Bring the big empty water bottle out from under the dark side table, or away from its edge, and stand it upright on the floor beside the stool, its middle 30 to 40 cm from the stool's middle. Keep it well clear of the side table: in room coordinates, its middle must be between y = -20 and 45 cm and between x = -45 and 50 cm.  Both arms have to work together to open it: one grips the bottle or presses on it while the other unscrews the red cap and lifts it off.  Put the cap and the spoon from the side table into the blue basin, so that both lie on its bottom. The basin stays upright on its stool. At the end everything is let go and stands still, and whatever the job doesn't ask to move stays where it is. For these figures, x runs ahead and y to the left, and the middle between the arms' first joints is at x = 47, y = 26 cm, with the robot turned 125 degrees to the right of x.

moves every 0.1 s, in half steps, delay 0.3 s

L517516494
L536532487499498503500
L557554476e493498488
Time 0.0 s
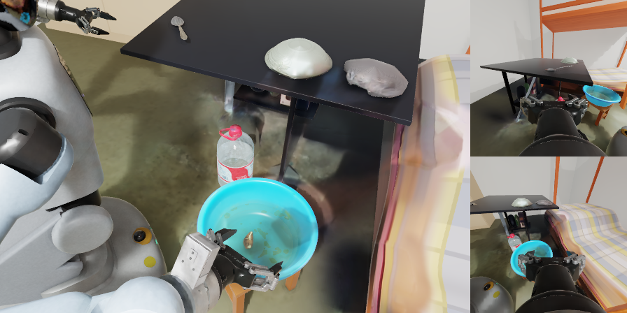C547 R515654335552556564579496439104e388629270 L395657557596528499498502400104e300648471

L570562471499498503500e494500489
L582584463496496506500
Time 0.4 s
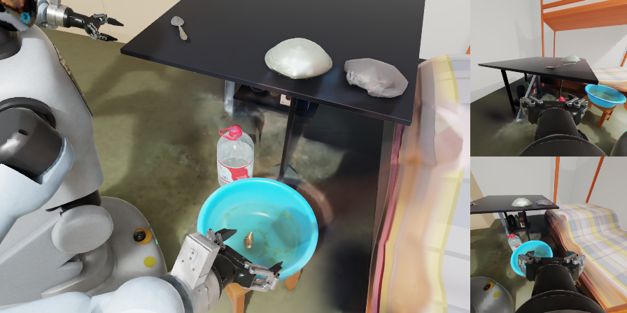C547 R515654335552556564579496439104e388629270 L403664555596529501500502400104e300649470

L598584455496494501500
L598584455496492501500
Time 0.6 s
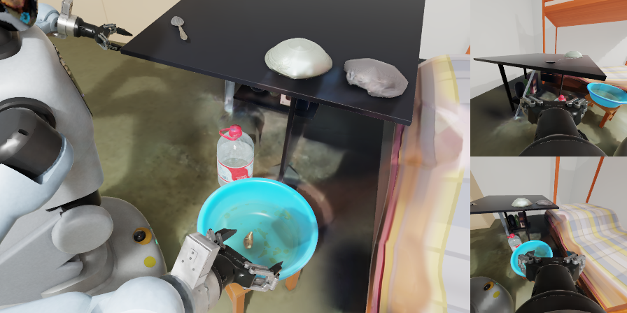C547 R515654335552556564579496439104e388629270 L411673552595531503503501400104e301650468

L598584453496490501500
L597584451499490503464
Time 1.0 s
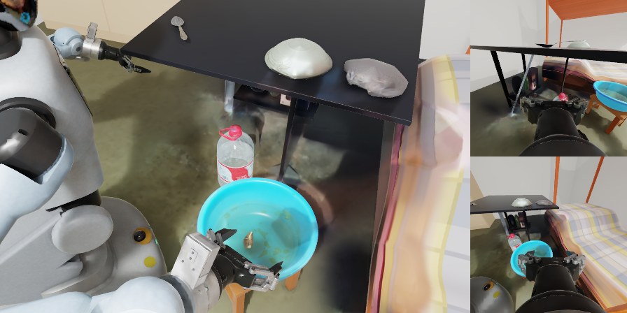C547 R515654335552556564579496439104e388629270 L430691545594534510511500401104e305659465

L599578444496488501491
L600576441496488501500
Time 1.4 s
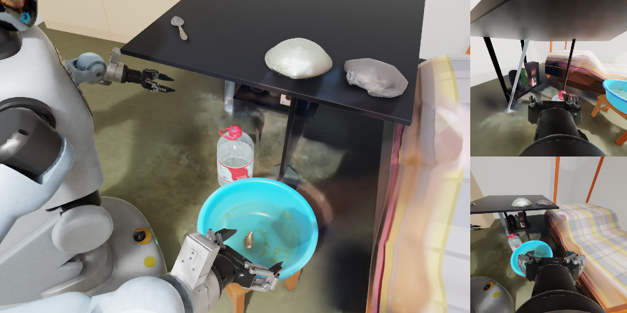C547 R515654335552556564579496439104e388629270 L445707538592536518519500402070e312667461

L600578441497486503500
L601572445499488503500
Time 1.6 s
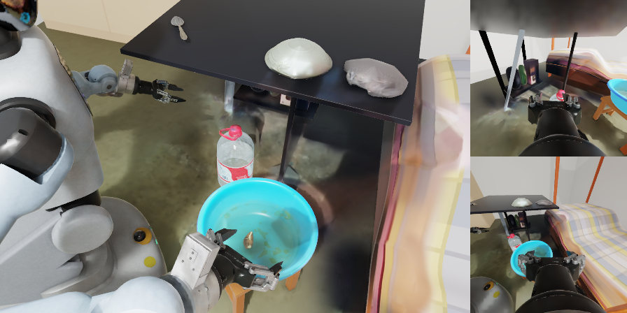C547 R515654335552556564579496439104e388629270 L457716532590537523525500403069e320674457

L602572447499488503500
L590562462499490503500
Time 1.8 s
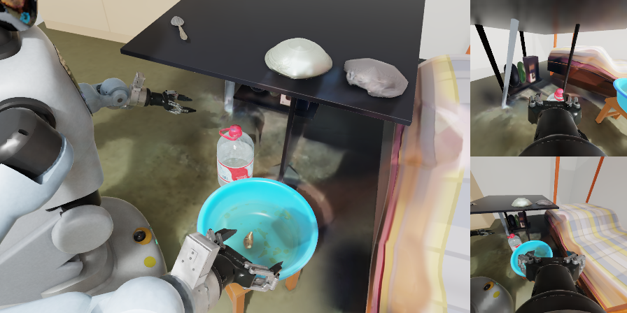C547 R515654335552556564579496439104e388629270 L466724527588538528531500405069e327680453

L579552472498492501500e566522510
L559536493e545510528
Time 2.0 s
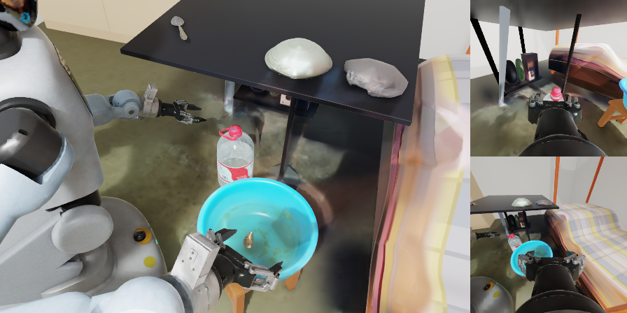C547 R515654335552556564579496439104e388629270 L476732522586540533535501406069e335684449

L546530498
L524514506
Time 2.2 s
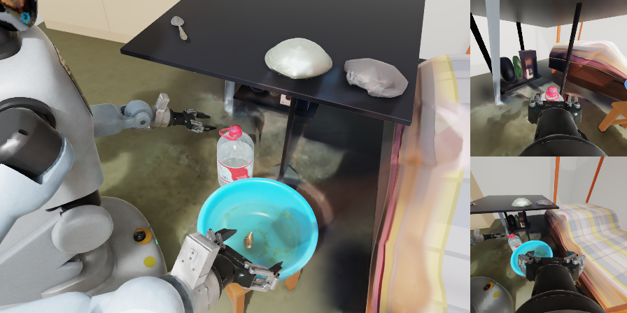C547 R515654335552556564579496439104e388629270 L483736518585540535538501407069e342687447

L508506504
hold
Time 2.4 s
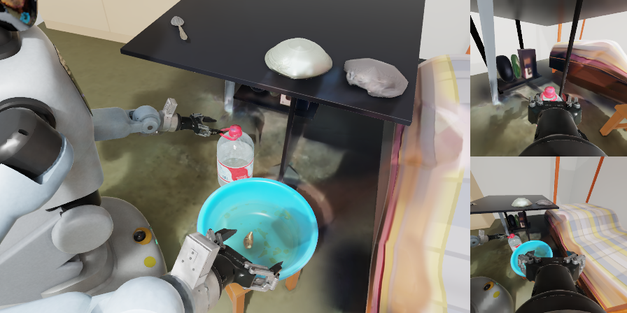C547 R515654335552556564579496439104e388629270 L490741517584540536539500408069e347688450

hold
hold
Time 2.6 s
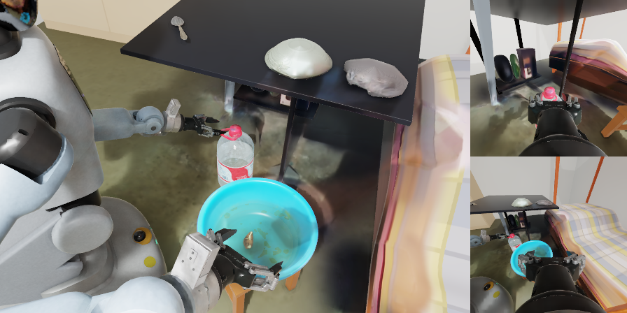C547 R515654335552556564579496439104e388629270 L492742518584540536539500408069e349689451

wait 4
L512508510
L522518519
L538528528
L549536533499500503500e554500546
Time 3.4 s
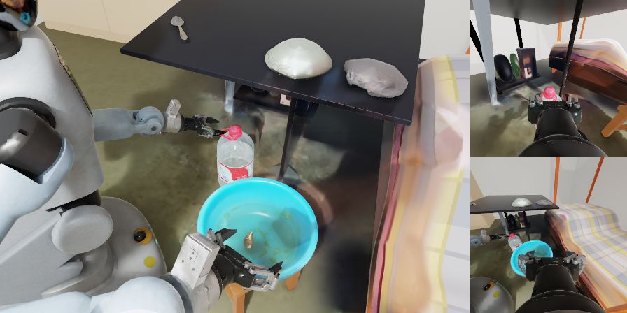C547 R515654335552556564579496439104e388629270 L492742518584540536540500408069e350689451

L551534528e554498548
L544528526
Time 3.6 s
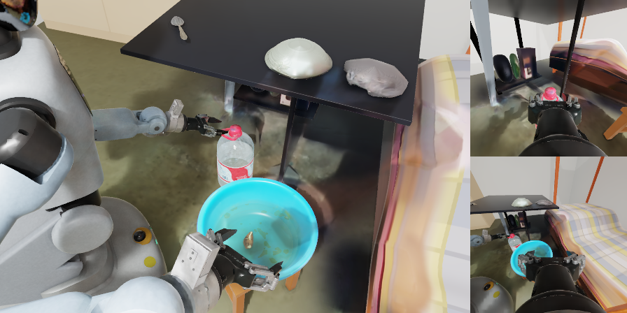C547 R515654335552556564579496439104e388629270 L495744521584540537540501408069e353689453

L532522516
L523516511
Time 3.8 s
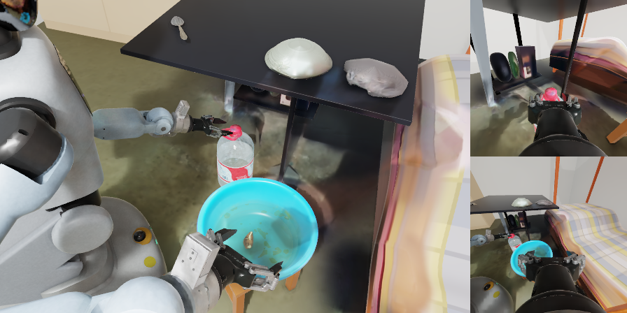C547 R515654335552556564579496439104e388629270 L500747524584541536540500408069e359690457

L511508502500500500460
L502504499500500500460e499496513
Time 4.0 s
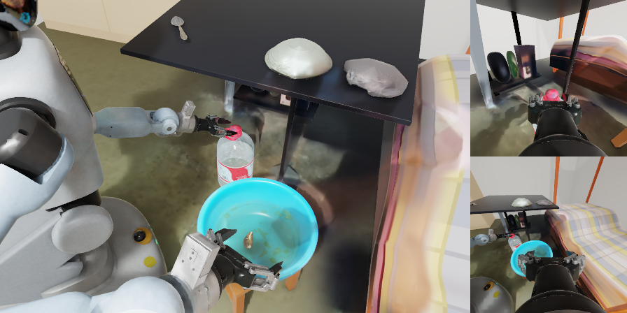C547 R515654335552556564579496439104e388629270 L504750526584541537540501408069e363689460

L499502498500500500460e494496513
L498502501501500502460
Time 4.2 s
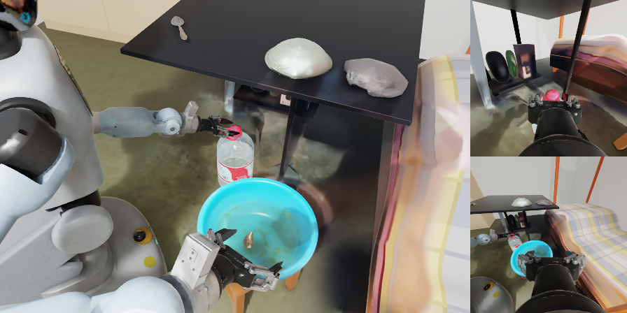C547 R515654335552556564579496439104e388629270 L506751527584541537540501408069e366689461

L500502500500500500460
L498502501498500501460
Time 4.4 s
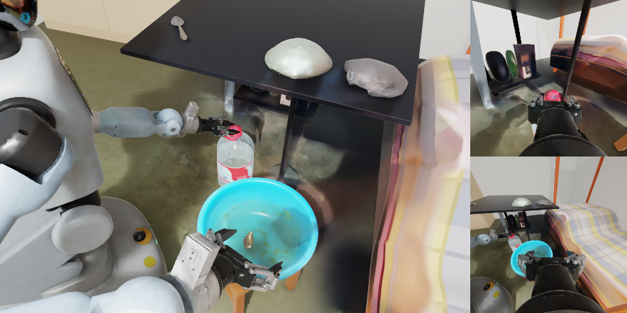C547 R515654335552556564579496439104e388629270 L506751527584541537540501408048e366689462

hold
hold
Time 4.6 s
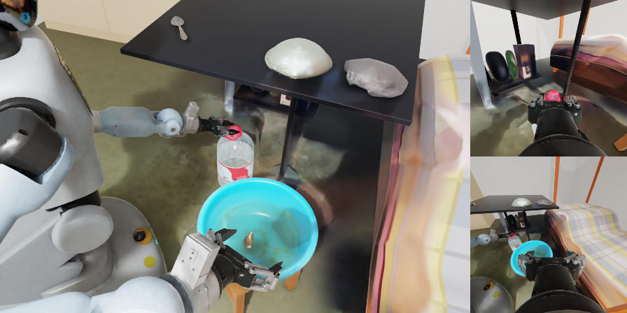C547 R515654335552556564579496439104e388629270 L507751527584541537540501408048e366689462

hold
hold
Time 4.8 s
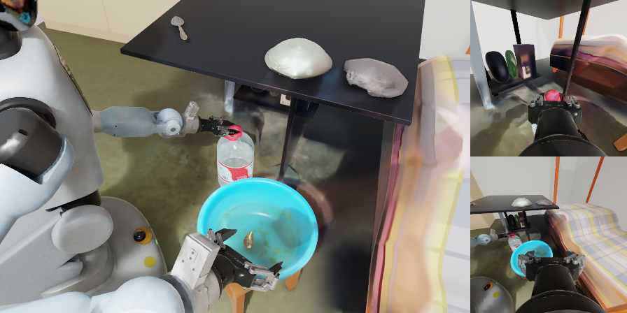C547 R515654335552556564579496439104e388629270 L507751527584541537540501408048e366689462

R501514521498494501500 L493486492
R500528540496488501500 L486472486500502500490
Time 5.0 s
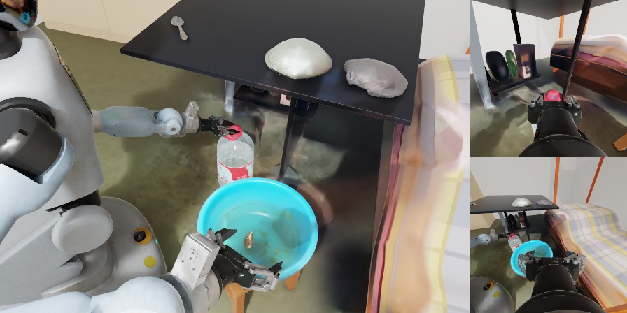C547 R515654335552556564579496439104e388628269 L506751527583541537540500408048e365689462

R500544568494480502460e545458472 L470464471501510497490
R499552582494478502460e561448469 L457460460501514497490
R492568597491476505467 L436474443502520499490
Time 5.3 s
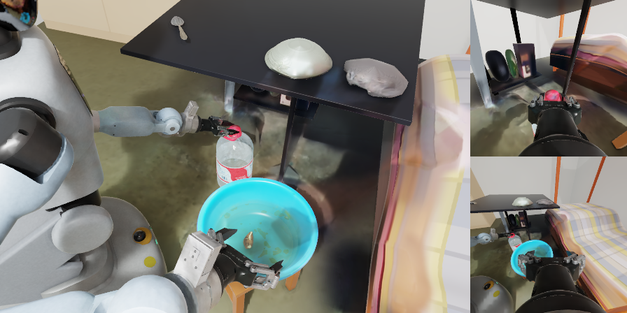C547 R515656337551557565580496441104e390628269 L505750526583542536540500408048e364689462

R491572606489476506486 L428480427501526497490e399474510
R486572616488478507500 L415488416501530497490
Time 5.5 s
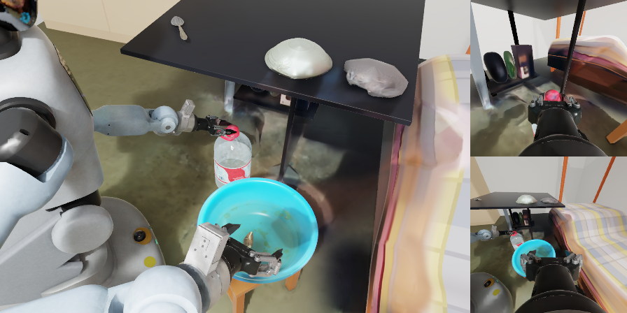C547 R516660344546558567584494446086e395624266 L502747522585542533536500407048e358688462

R483572613488482507500e620460485 L414490408501534497490
R474570614488484507500e628452495 L419492398499534498490
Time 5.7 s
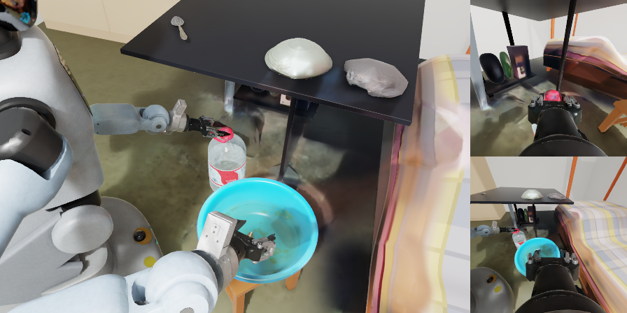C547 R516667354540561568588494453065e403621263 L495746516587542526528500404048e349686463

R469574610486486507500 L425492396500534500490
R462572608486490507500 L436494385500534500490
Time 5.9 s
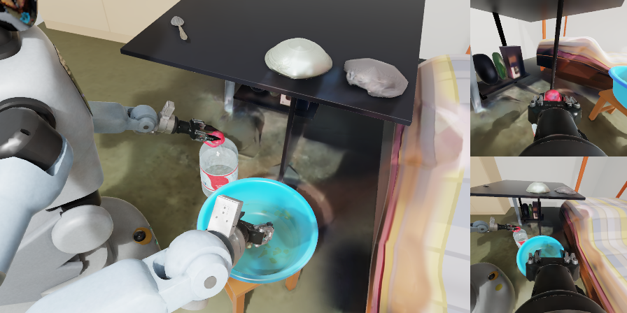C547 R515674365535565568591494459063e415618262 L487745507590541516518500402048e339683464

R460570609486494507500 L443494382501534497490e449470494
R448568607484496508500 L452496377499534498490e460478489
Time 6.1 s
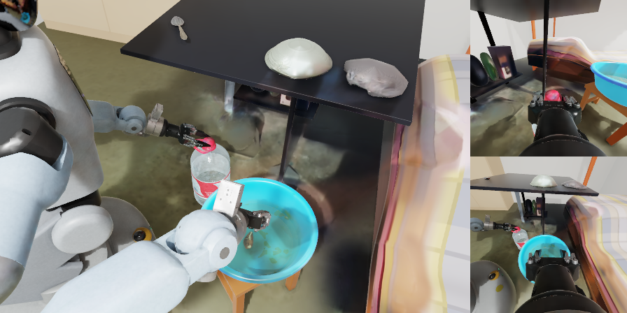C547 R513681376530569566593494464063e428613261 L479745497591542505506500400048e330678466

R443568605483498506500 L456498378499532498490
R435566599484502508500 L468496390501528497490
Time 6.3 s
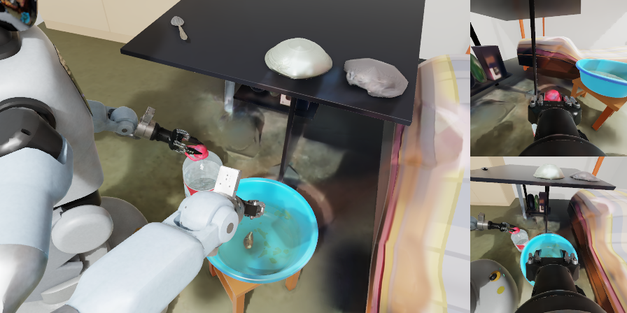C547 R510688387527573563594494466063e444609264 L472745486591542494493500400048e324675466

R428568593484504508500 L472500402499526498490
R420564590486508507500 L480512430499520498490
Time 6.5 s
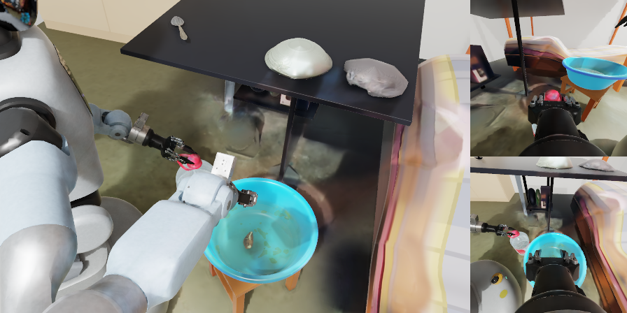C547 R506695398526576559594495465063e462603272 L467745473589542483482500402048e321673465

R414562590488510509500 L486524452499512498490
R406558586488512509500 L493528477
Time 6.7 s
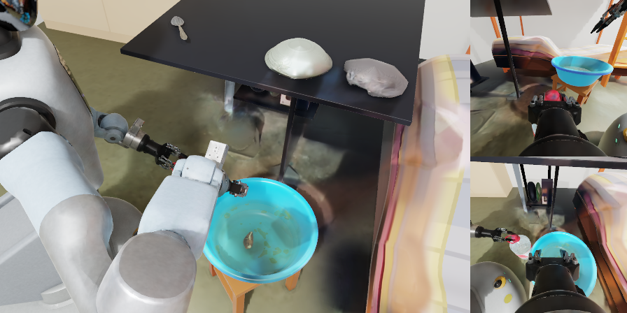C547 R501701408525580554593495463063e480598286 L464746463587542475472500404048e319671466

R407556582490516508500 L500522489
R399552578492518507500e540584671 L504508500
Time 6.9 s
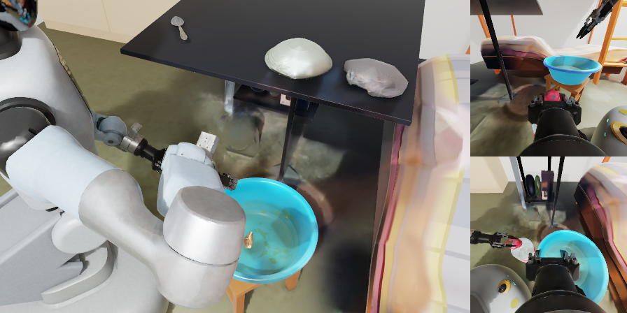C547 R493707417525583549591496460063e494598303 L462748456586541469466500406048e319671466

R396550571492520507500 L504502500
R395546567495520508500
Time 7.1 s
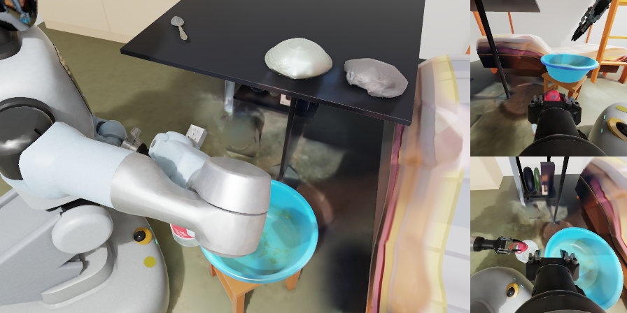C547 R484713425526586544589496455063e502603321 L461750454585541468465499406048e319671465

R397544562496520508500e480564663
R412536550498518505500e473538645
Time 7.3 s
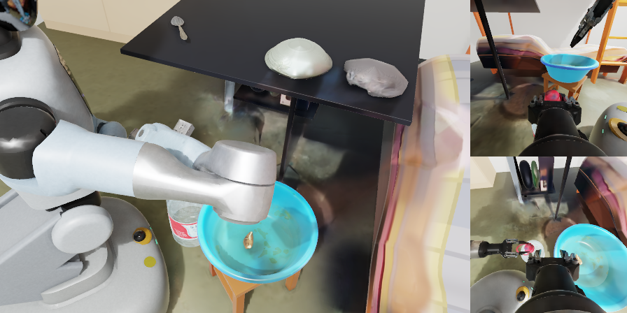C547 R475718432527588539585497448063e506612338 L461751454586541468465500406048e320672465

R430528541498512501500
R451524529498508501500
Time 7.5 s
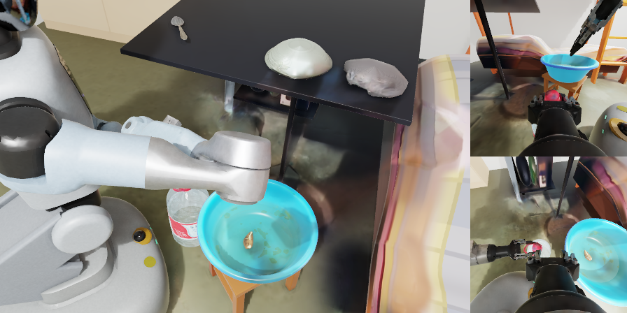C547 R467721437528589536582497443063e506619350 L461751454586541468465500406048e320672465

R464520524e479496570
R485510512e490480547 L499502503503502501519
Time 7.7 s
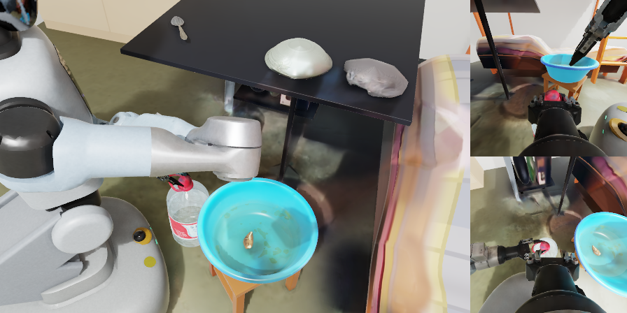C547 R456726443528590533578499437063e502624367 L461751454586541468465500406048e320672465

R502500506 L499502503503502501519
R504500500 L499502503500500500517
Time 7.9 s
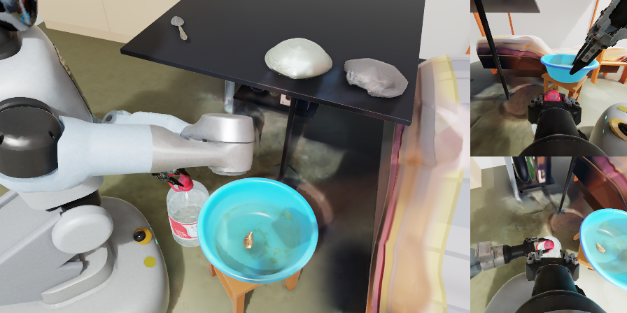C547 R450728446528590532576499435063e500626374 L461751454586540468465500406048e320672465

L502496499499500498506
L503494497
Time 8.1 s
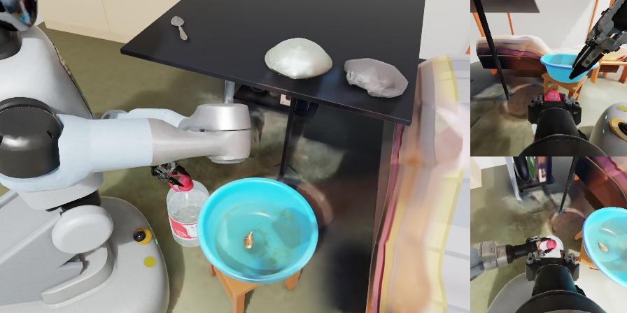C547 R449729447528590532576499435063e499624379 L461751454585541468465500406054e320672465

L503494497
L501496497
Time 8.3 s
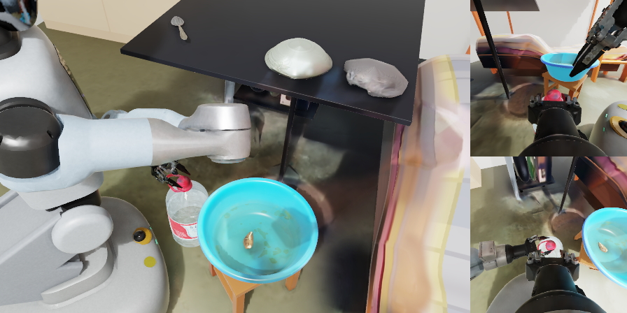C547 R449729447529590532576499435063e499624379 L461752454585541468465500406065e320672465

hold
hold
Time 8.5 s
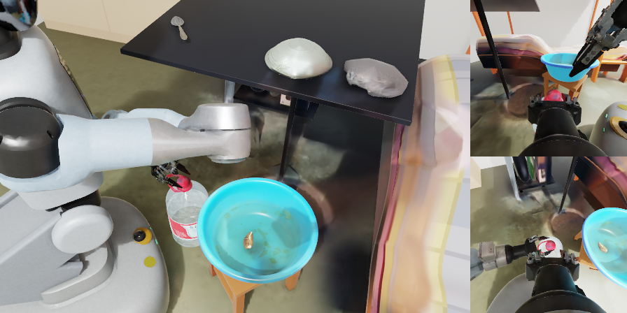C547 R450729447529590532576499435063e499624379 L461752454585541468465501406065e320672465

hold
hold
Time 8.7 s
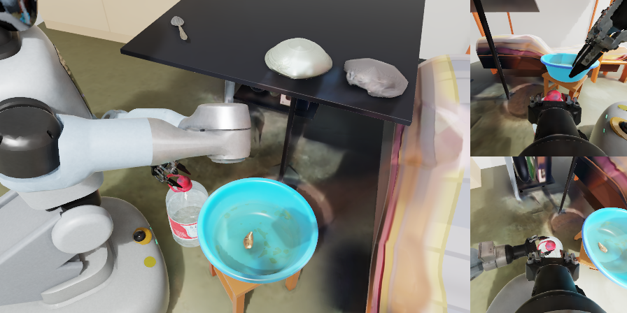C547 R450729447529590532576499435063e499624379 L461751454585541468465501406065e320672465

L492496501497500493538
L484492502495500487538
L478522508491498482528
L481542507489498476510
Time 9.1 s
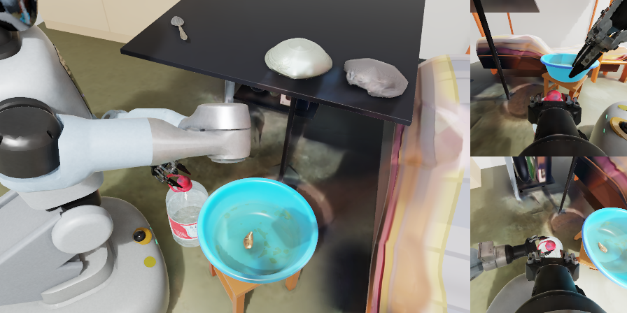C547 R450729447529590532576499435063e499624379 L461750454586539468464501407070e320672465

L489572506490498478500
L500582504490498480500
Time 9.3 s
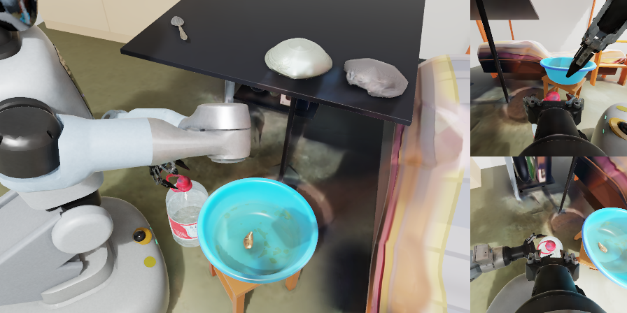C547 R450729447529590532576499435063e499624379 L460749454588533466464501407097e320672464

L512564504494498489500
L520544501e550530475
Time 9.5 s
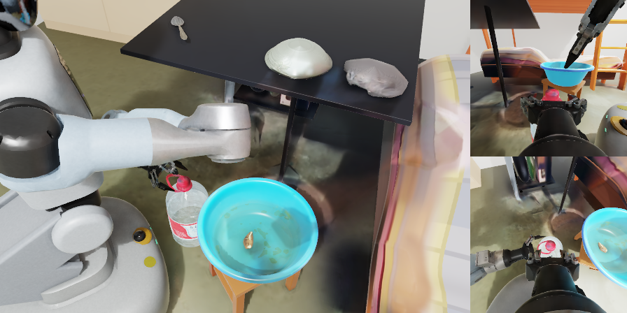C547 R450729447529590532576499435063e499624379 L458753454591523465464501407102e323675462

L518514502499500498495e528518477
L510502505499498498495
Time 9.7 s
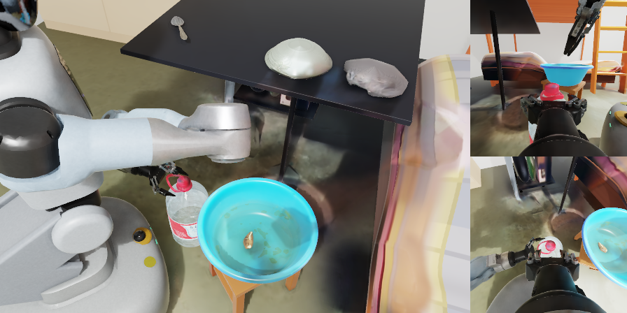C547 R450729447529590532576499435063e499624379 L459759453592515465464501407102e330680460

L502502510500498500490
L502502506500498500490
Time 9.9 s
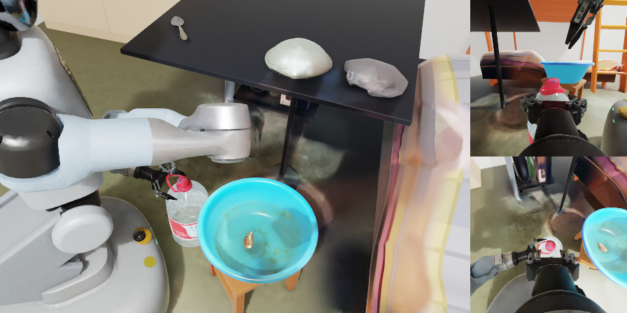C547 R450729447529590532576499435063e499624379 L461763452592515464464501407102e334682458

L501502504498498501490
L501500504500498500490
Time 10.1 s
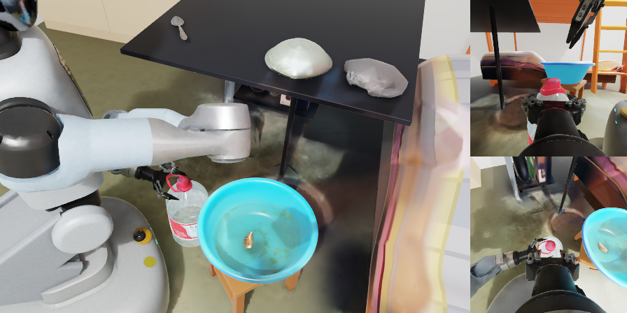C547 R450729447529590532576499435063e499624379 L461763453592514465464501407098e335683457

L501500502500500500490
L500500500500500500490
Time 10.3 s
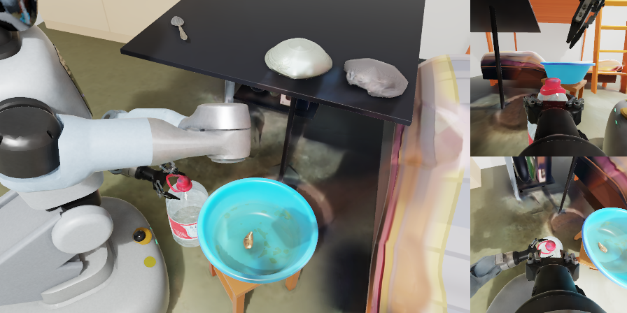C547 R450729447529590532576499435063e499624379 L461763453593514465465501406092e335683457

L500500500500500500490
L500500500500500500490
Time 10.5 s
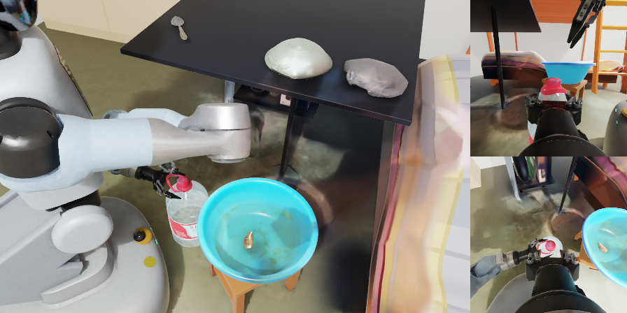C547 R450729447529590532576499435063e499624379 L461763453593514465465501406086e335683457

L500502500500500500495
L500502500500500500495
